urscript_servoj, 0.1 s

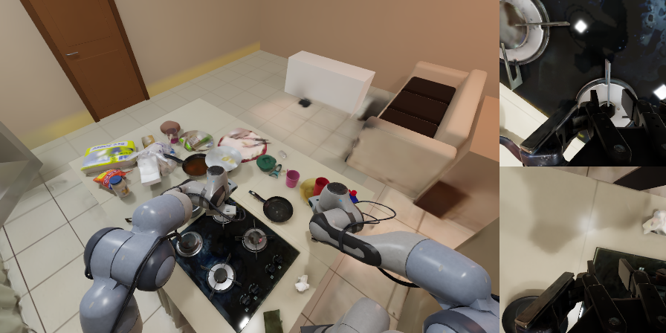R joints 42 -28 -43 -151 -21 126 -43, 385 -332 189, -5 2 -100, -86 52 5, 35. L joints -14 20 -9 -113 3 133 -22, 561 90 129, -1 -2 -100, 4 100 -2, 35. Camera -42 -4 1139, 68 -4 -73, -6 -100 0
servoj([0.7295, -0.4834, -0.7456, -2.6333, -0.3616, 2.1924, -0.7566]) # right
rq_move(153) # right
servoj([-0.2508, 0.3471, -0.1536, -1.9752, 0.0474, 2.3266, -0.3920]) # left
rq_move(154) # left

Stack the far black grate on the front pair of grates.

servoj([0.6998, -0.5237, -0.7209, -2.6258, -0.4078, 2.1812, -0.7561]) # right
rq_move(154) # right
servoj([-0.3704, 0.4246, -0.1715, -1.8669, 0.0986, 2.2941, -0.5735]) # left
